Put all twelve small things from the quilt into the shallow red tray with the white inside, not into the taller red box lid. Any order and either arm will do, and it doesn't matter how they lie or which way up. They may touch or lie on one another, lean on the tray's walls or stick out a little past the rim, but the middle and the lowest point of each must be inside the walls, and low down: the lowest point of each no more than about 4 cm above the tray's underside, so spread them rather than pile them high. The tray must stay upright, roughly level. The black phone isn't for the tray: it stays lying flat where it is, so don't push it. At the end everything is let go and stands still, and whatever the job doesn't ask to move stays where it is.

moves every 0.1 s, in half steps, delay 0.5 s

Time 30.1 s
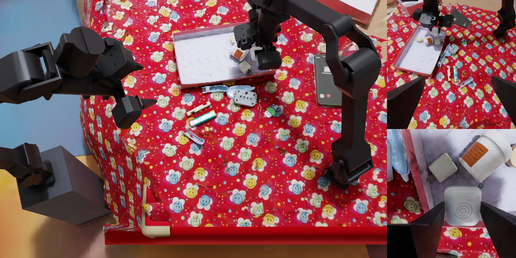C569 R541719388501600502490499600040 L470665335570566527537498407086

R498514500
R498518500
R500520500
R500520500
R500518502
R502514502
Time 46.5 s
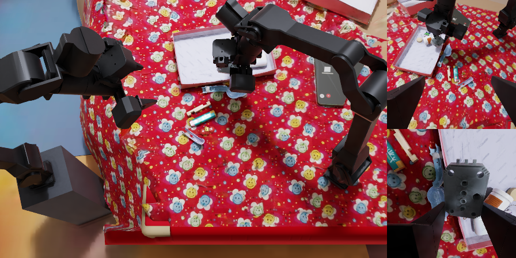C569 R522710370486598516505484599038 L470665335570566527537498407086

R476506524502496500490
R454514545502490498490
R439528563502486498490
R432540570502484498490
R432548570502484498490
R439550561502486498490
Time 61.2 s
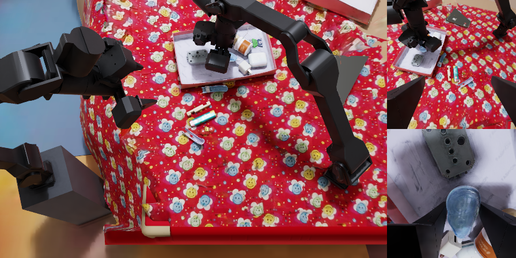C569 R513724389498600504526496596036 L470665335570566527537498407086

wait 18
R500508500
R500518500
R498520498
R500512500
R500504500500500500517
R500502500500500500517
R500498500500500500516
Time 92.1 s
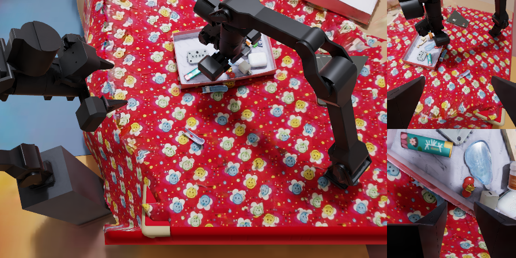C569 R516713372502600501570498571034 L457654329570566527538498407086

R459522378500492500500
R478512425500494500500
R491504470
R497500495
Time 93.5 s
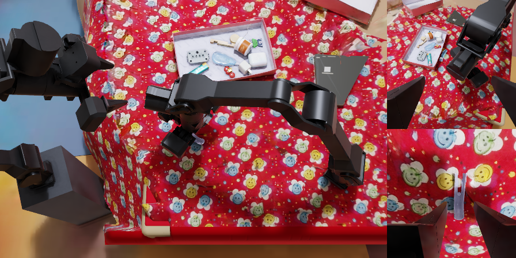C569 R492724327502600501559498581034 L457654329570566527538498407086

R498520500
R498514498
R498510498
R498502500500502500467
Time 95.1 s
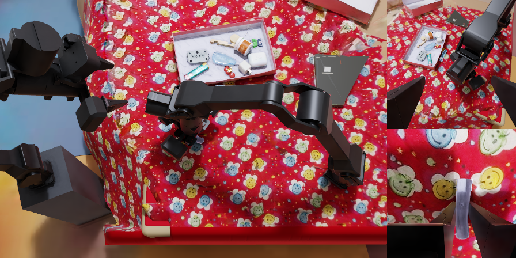C569 R492729327502600501561498579013 L457654329570566527538498407086

R505486519500508500490
hold
hold
hold
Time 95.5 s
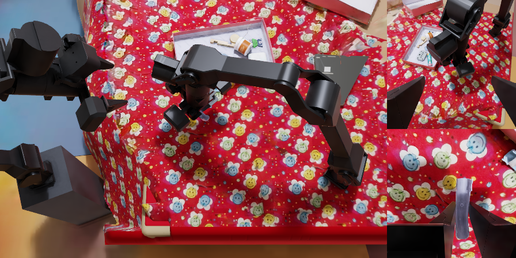C569 R496715342501600499576500565013 L457654329570566527538498407086

hold
hold
R505502521500504500490
R511506571502514502490
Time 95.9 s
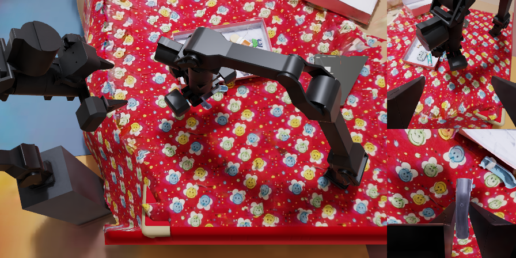C569 R498712346501600499581500559013 L457654329570566527538498407086

R526516626503526505490
R544522655503534505490
R553524645504532503490
R544516600502522502490
R520508542502508500490
R501502506
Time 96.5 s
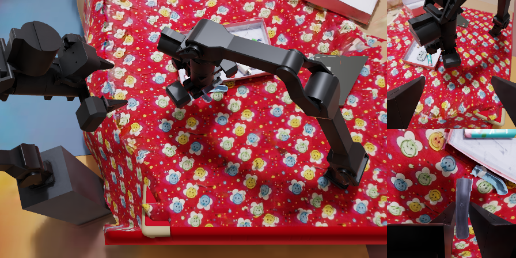C569 R499712355500600499584501554013 L457654329570566527538498407086

R496500497
hold
hold
hold
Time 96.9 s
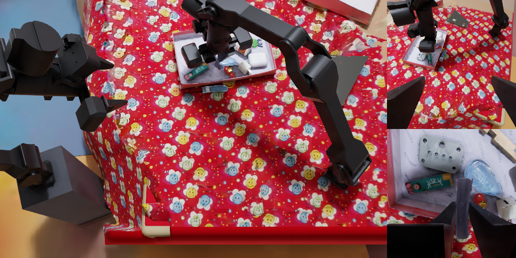C569 R508716380498600501593501537013 L457654329570566527538498407086

hold
R500510500
R500522498496500497490
R500524500
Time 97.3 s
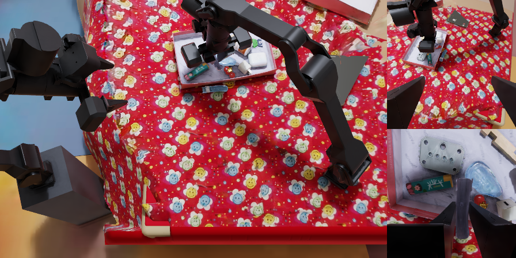C569 R508716379498600502593501538013 L457654329570566527538498407086

R500522502
R500524500496500497490
R500524502
R500524502
R500524502
R500518500
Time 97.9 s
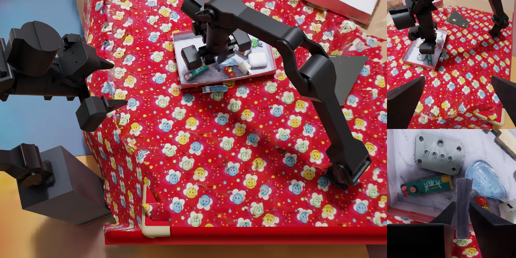C569 R508719379499600500593501538013 L457654329570566527538498407086

R500512498
R500506500498500500514
R498504500500500500513
R500502500500500498512
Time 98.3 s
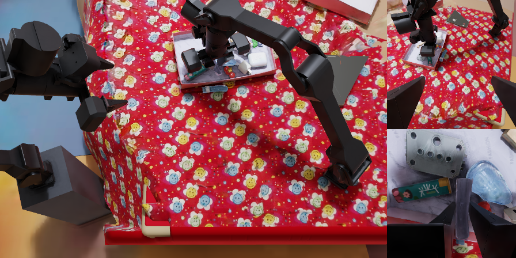C569 R508724380500600499593500537013 L457654329570566527538498407086

R500496498
R500474498
R500458498
R498446473515500507500
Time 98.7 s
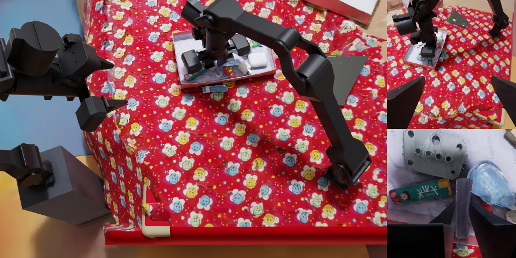C569 R508726380500600499593500537021 L457654329570566527538498407086

R498446441531500509500
R496446426541500511540
R496446426541502509540
R499468457524502504540
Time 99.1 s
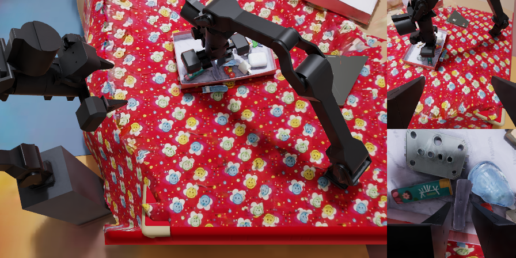C569 R508723380500600499593500538024 L457654329570566527538498407086

R500488486508500501527
R502498502500500500514
R500500500
hold
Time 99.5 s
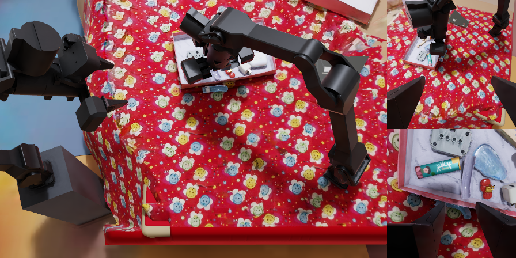C569 R507712368495598520593497538049 L457654329570566527538498407086

hold
hold
hold
hold
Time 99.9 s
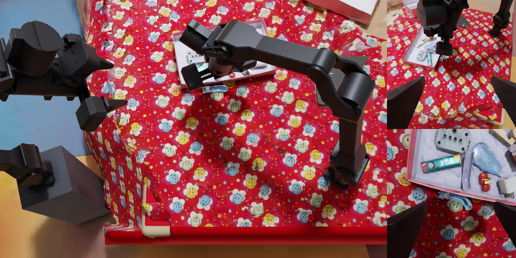C569 R508709365495596527593495537086 L457654329570566527538498407086

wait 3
R500506498500504502500
R499516494503518505500
R498530486509532508500
R499538482513540510500
R499538482514542512500
R503532484512538512500
R502520488509524510500
R501508494503510505500
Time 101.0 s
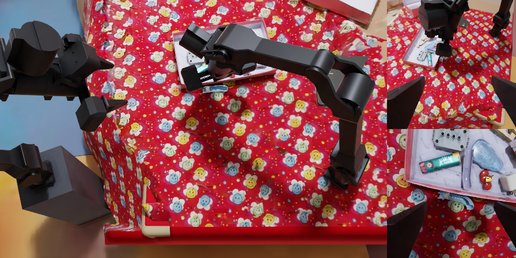C569 R508712364495596529595496530086 L457654329570566527538498407086

hold
hold
hold
hold
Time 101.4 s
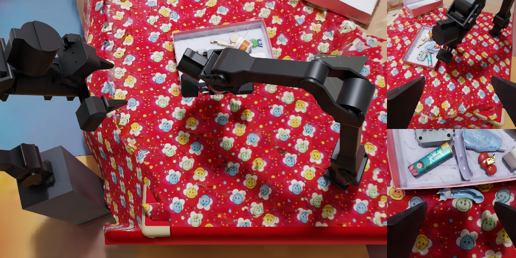C569 R508719360498592538600501503086 L457654329570566527538498407086

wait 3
R501508504
R502516511
R502524511
R500524510
R500524510
R501522508
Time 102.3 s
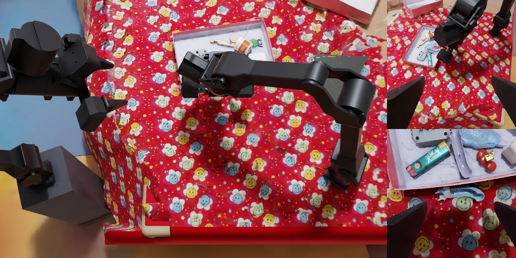C569 R508719360497592539600503501086 L457654329570566527538498407086

R500522510
R498522510
R499516508
R499510506
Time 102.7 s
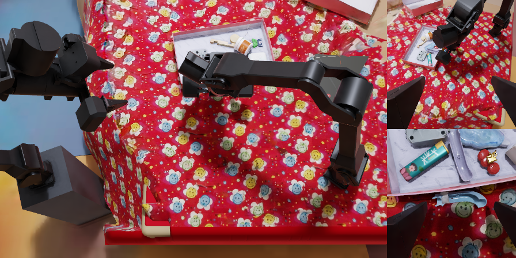C569 R508723362497592539600503500086 L457654329570566527538498407086

R502506502
R500504500
R500504498500498500460
R500502500500500500460
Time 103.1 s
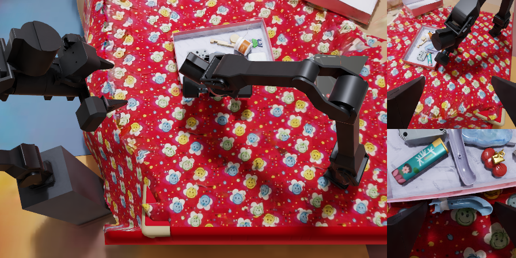C569 R508727364497592539600503500086 L457654329570566527538498407086

R500502500500500500460
R500500500500500500460
R500500500500500500460
R500500500500500500460
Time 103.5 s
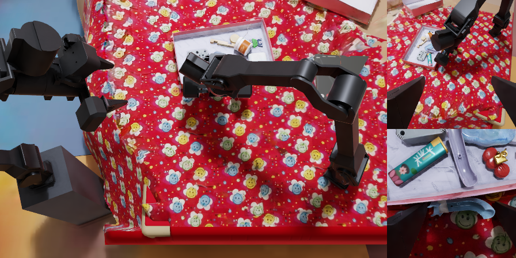C569 R508729364497592539600503500079 L457654329570566527538498407086

R502478488
R502452478
R496422512500516500490
R494406550500532498490
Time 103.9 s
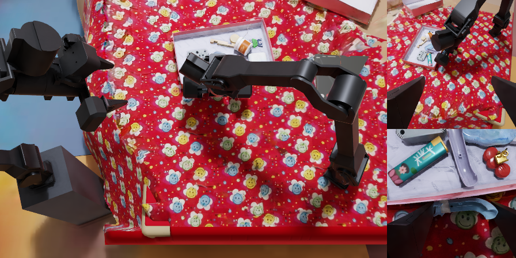C569 R508729364497592539600503501067 L457654329570566527538498407086

R493408580500526498490
R491420590500510498490
R495456558
R499486518
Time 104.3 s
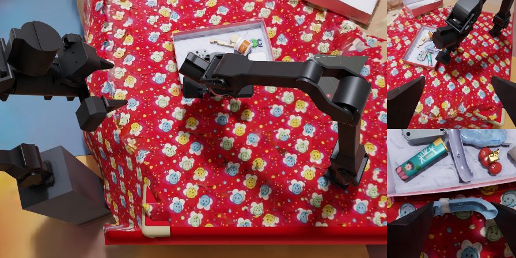C569 R508723362498592539600502500067 L457654329570566527538498407086

R498502498
R500502500
hold
hold
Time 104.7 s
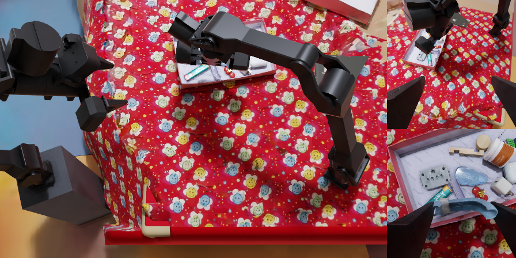C569 R506706377504592539599501486067 L457654329570566527538498407086

hold
R494518527
R480560584
R479596630
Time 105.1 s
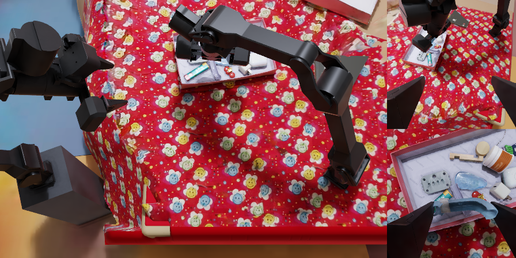C569 R506705378504592539599501486067 L457654329570566527538498407086

R491588616
R497544554
R496506512
R496494499
hold
